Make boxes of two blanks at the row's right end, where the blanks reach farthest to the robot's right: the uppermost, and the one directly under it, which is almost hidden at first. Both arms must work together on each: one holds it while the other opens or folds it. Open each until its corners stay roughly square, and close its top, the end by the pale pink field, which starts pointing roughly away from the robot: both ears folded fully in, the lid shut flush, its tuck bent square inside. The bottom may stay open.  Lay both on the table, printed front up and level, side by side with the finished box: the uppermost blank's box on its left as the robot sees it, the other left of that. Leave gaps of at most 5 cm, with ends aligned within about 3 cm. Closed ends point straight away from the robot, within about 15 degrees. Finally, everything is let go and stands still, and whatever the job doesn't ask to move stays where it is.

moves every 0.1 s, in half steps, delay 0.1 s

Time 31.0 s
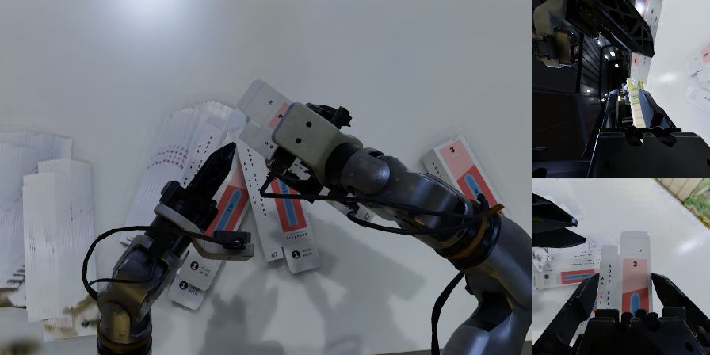C575 R508688317448568552555480581074e566667271 L494681309555504583483598506027e458712242

R502488504 L510500504
R504486506 L506500502
R504486508 L506498500
R504486508 L506500500
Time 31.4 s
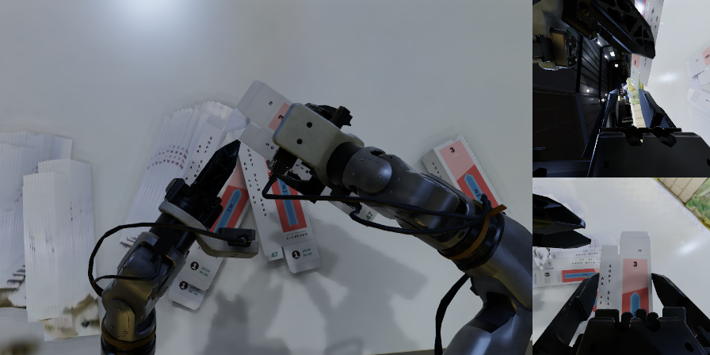C575 R508688316447568551554480582074e567666270 L495681310555504584483598506027e459712243

R504488508 L506500500
R504490506
R502492504
R502496502
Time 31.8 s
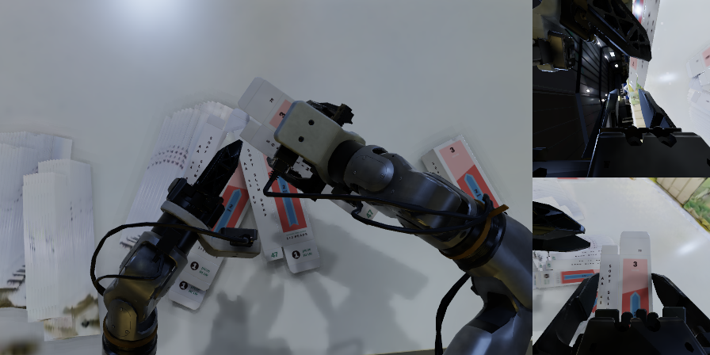C575 R508687317447567552554480582074e567666270 L496681310555505583483598506027e459712243

hold
hold
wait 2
R500500500500498498490 L502506502504514498500
L504510504508526496500
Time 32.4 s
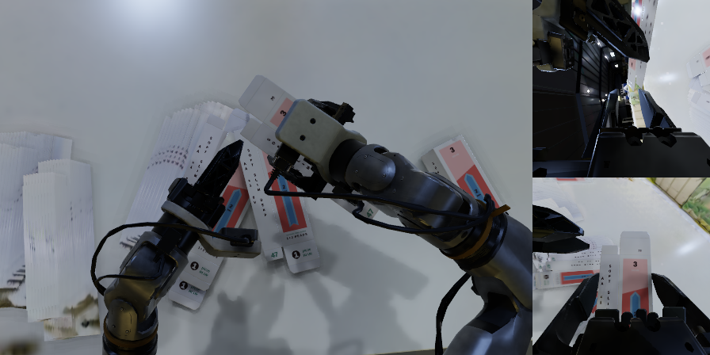C575 R508687317447567552555480581074e567666270 L496681310556504583482598507027e459712243

L504514506510536494500
L504512506512536491500
L504512506512538491500
L504514506512538491500
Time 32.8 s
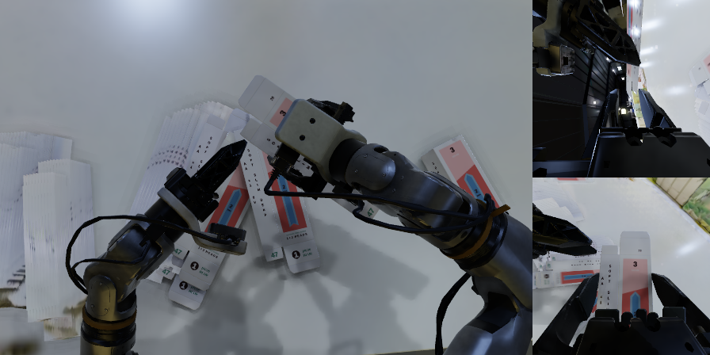C575 R508687317447567552554480582074e567665270 L497684311571499571486598516027e453709245

L510512508510538490500
L518514509510538490500
L527510517506526494500
L533506521502514498500
